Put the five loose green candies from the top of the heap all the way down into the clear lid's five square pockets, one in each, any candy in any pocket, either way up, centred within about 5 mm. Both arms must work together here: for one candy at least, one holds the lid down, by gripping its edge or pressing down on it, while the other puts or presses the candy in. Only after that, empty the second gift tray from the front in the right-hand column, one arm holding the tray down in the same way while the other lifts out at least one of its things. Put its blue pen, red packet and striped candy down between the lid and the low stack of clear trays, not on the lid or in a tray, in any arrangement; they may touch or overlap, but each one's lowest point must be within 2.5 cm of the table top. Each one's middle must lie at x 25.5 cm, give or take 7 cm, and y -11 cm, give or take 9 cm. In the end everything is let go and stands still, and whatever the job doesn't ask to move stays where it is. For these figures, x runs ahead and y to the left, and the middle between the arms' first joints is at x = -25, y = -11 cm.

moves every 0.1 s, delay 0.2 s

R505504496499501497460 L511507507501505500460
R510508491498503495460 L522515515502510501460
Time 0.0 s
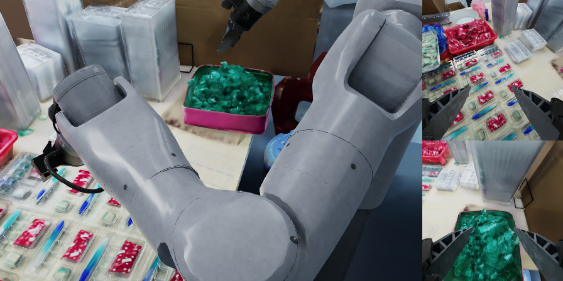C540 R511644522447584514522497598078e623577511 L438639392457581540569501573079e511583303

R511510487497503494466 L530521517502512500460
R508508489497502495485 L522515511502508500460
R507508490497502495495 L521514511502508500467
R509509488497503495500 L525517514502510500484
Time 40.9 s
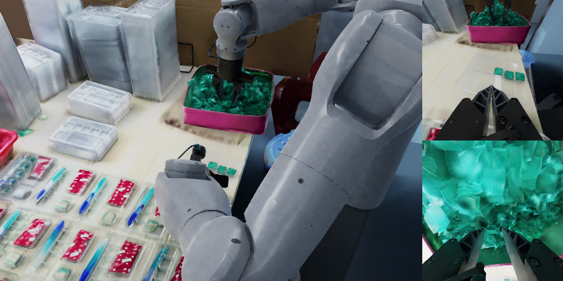C540 R517678501500600500592500461031e593595510 L500686434511564576599500485000e513609319

hold
hold
R500501500500500500481
R500500500500501500481
R500500500500501500489
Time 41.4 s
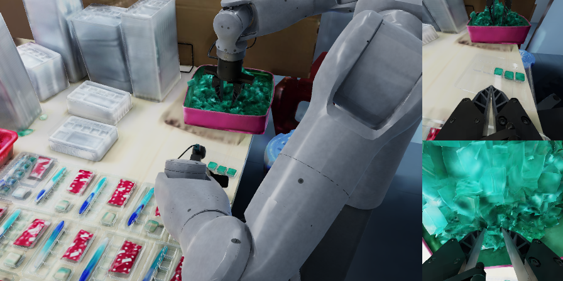C540 R517679501500600500592500461027e593595510 L500686434511564576599500485000e513609319

R500500500500500500495
R500500500500500500495
R500500500500500500495
R500500500500500500505
hold
R499480499
R499460497500499500500
R491467486501497502500
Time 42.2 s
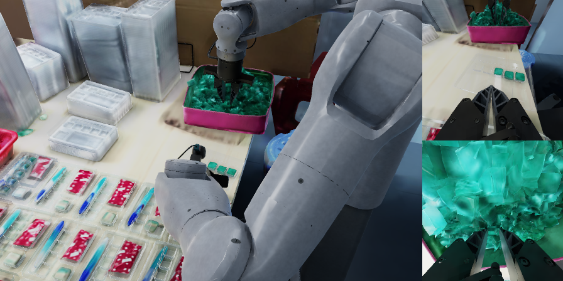C540 R517679501500600500592500461018e593595510 L500686434511564576599500485000e513609319

R487486474501497502500
R488496464500496500500
R487497462500496500500
R486498462500496500500
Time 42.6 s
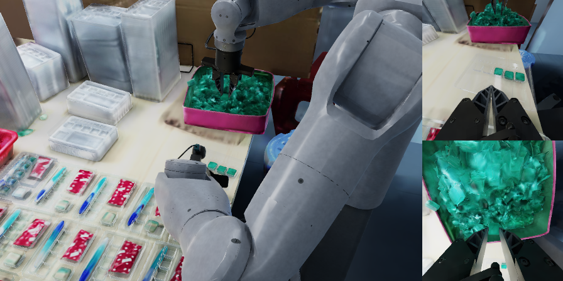C540 R515669494500600500593500463018e590593510 L500686434511564576599500485000e513609319

R487499462499496500500
R491499476
R491499476
R489499471501498501500e479498495
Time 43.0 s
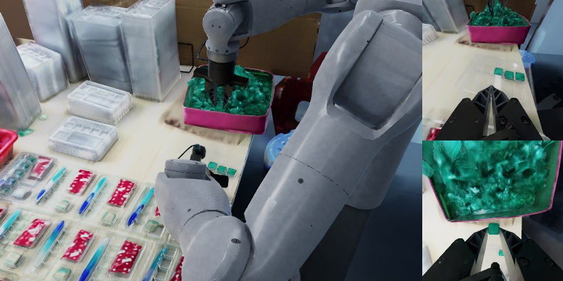C540 R510669480500600500594500467018e583595508 L500686434511564576599500485000e513609319

R487499463500496501500e474498492
R491497477500497500500
R491498476500497500500
R490499471
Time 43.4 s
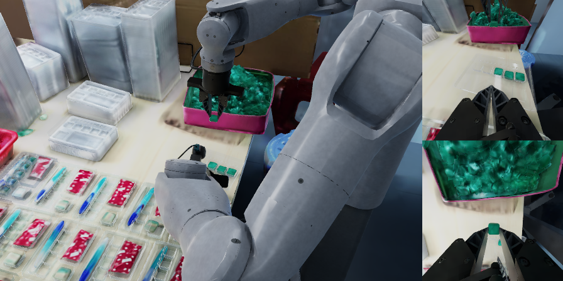C540 R507669470500600500595500469018e575596505 L500686434511564576599500485000e513609319

R488499463500497500500
R491499477
R491504478
R491509477500501501500
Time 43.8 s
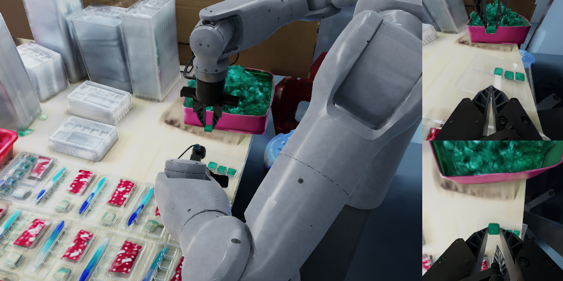C540 R503669458500600500596500472018e568597501 L500686434511564576599500485000e513609319

R492510473
R496507483e489500492
R498510493500503500500e494501495
R498512500501506500500
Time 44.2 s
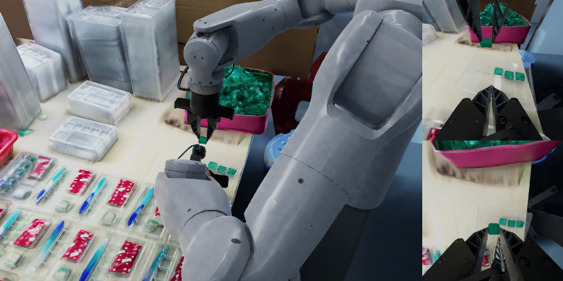C540 R500671451499600500596501471018e563599497 L500686434511564576599500485000e513609319

R501513500500506499500
R501511498499505499500
R501510498499504500500
R502509497499503500500
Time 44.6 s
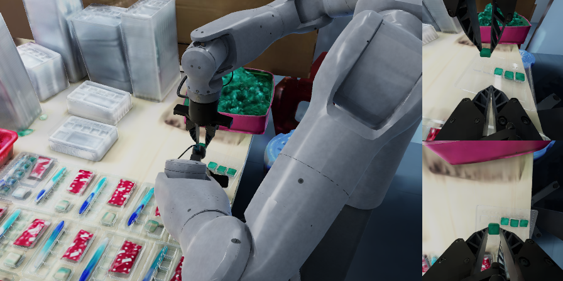C540 R499676450499600501594501465018e563602495 L500686434511564576599500485000e513609319

R502507498
R501506498500503499500
R500506499
R501507496498503500500
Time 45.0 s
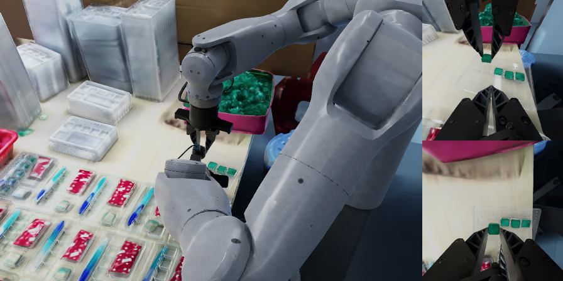C540 R500679450499600501592501461018e565607492 L500686434511564576599500485000e513609319

R501504499
hold
hold
hold
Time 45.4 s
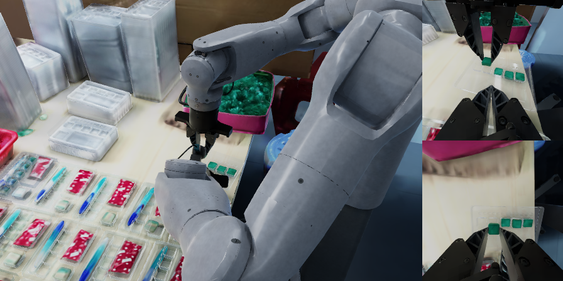C540 R500681449500600500591500458018e566611490 L500686434511564576599500485000e513609319

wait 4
R500505499
R499508499
R500510499
R500508499e495496500
R500505499e494493502
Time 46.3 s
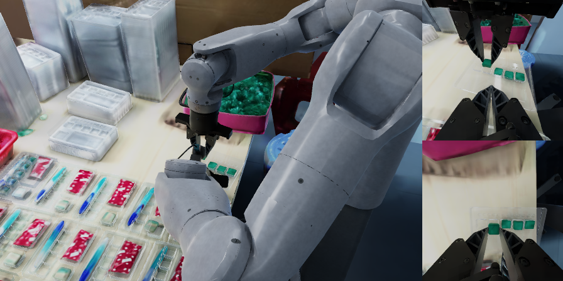C540 R500683449499600500591501458018e567611490 L500686434511564576599500485000e513609319

R499503503
R499504502
R500506501
R501507499
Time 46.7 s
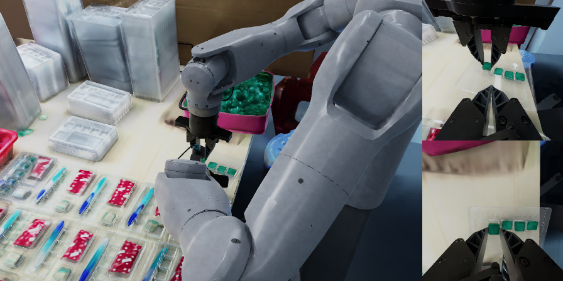C540 R500685449499600500591501458018e566610490 L500686434511564576599500485000e513609319

R500504498
R500502498e496496501
Re496495501
R500500502
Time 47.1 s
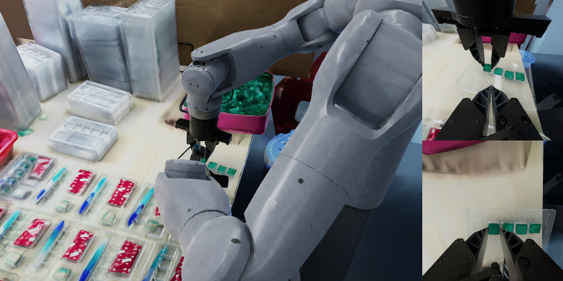C540 R500686449499600500591500458018e566611489 L500686434511564576599500485000e513609319

hold
hold
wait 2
R500500500501500499514
R500500500501500499514
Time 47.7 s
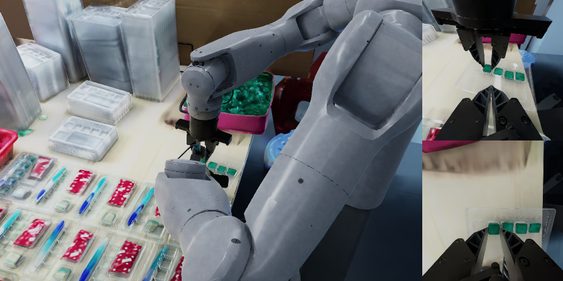C540 R500687449499600500591500458018e565610490 L500686434511564576599500485000e513609319

R500500498500499500509
hold
hold
hold
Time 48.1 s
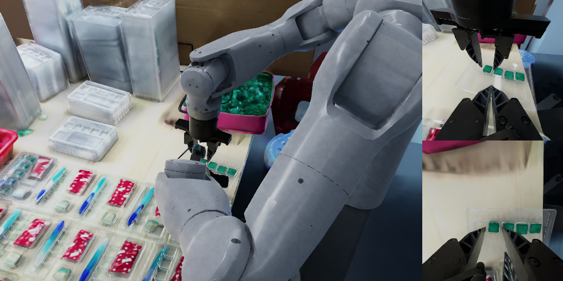C540 R500687449500600500591501458030e565610490 L500686434511564576599500485000e513609319

hold
R500481500500498500500
R500461500500495500500
R497453515500492501500
R498457530500489502500
R500475540501492501500
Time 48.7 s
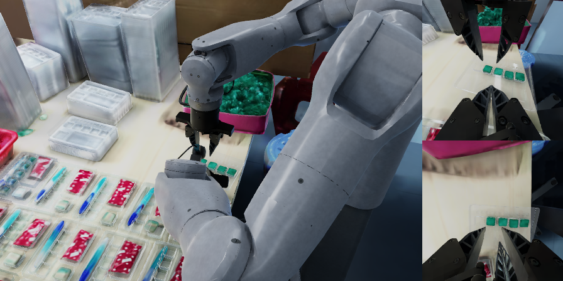C540 R501678448501600500593499464030e565607492 L500686434511564576599500485000e513609319

R502491541501495501500e513477522
R505499540501497500500e515479520
R502498533
R502499530501498500500
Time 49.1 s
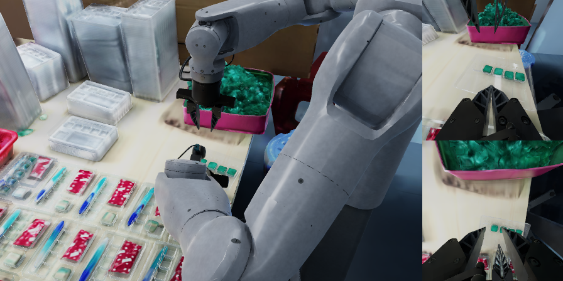C540 R502669461500600499597499475030e569598501 L500686434511564576599500485000e513609319

R503500533500496500500
R504499541500497501500
R503499529
R503500529501499500500
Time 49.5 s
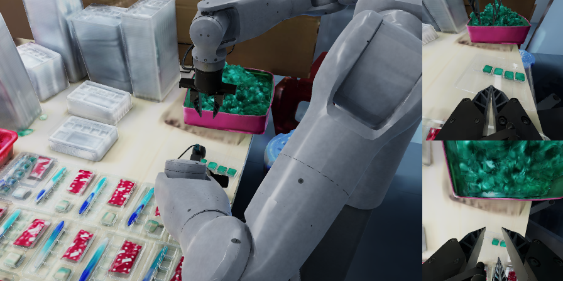C540 R503669474500600500598500480030e573595505 L500686434511564576599500485000e513609319

R504500533500496500500
R504499539500497500500
R503499530
R502499524501499500500
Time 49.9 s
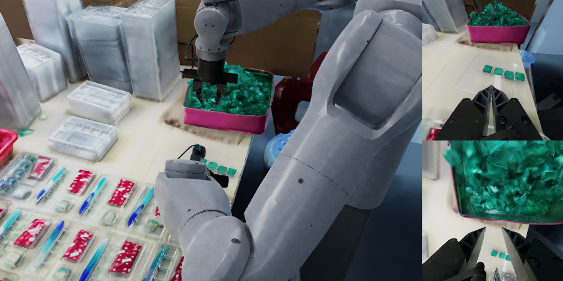C540 R504669484500600500599500485030e578593508 L500686434511564576599500485000e513609319

R501499521
R501499520500499500500
R501499517500499500500
R501499514500499501500
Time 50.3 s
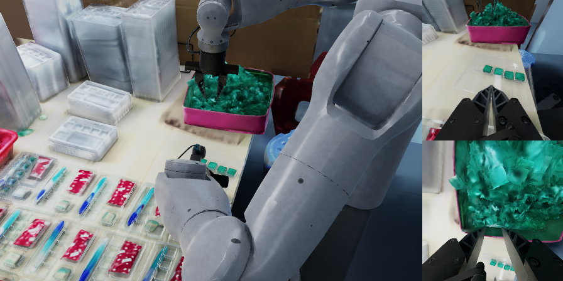C540 R505669495500600500599500488030e581591509 L500686434511564576599500485000e513609319

R500499511
R501499509500500500500
R500500508
R500499508501499500500
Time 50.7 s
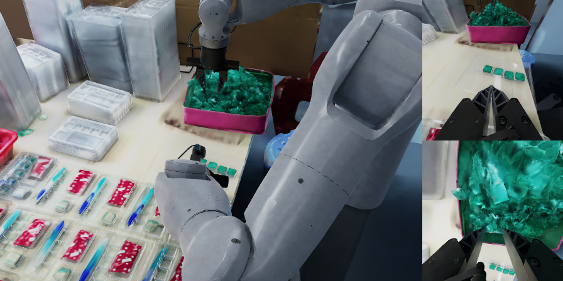C540 R506669500500600500599500490030e582590510 L500686434511564576599500485000e513609319

R500499507
R500499507
R501500506
R500499505
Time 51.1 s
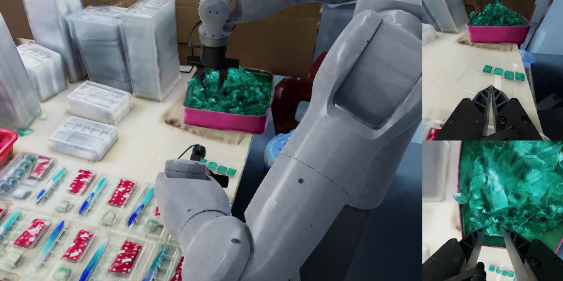C540 R506669502500600500600500491030e583590510 L500686434511564576599500485000e513609319

R500499503
R499499502
hold
hold
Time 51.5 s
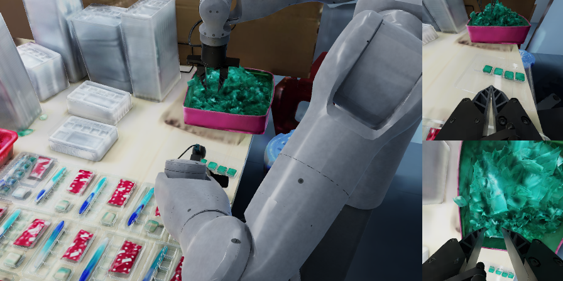C540 R506669503500600500600500491030e583590510 L500686434511564576599500485000e513609319

R500507501
R500514501500499500500
R502516499
R502513499
R501511499
R501507499
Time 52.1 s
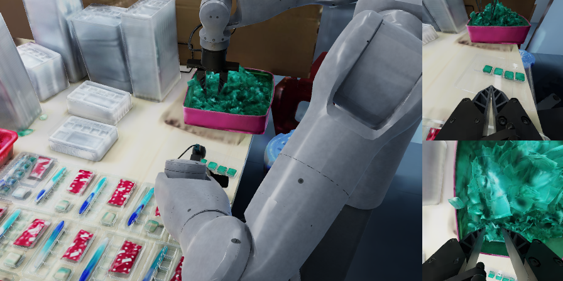C540 R506673503500600500600500491030e582591510 L500686434511564576599500485000e513609319

R501505499
R500506500
R500507500
R500507499
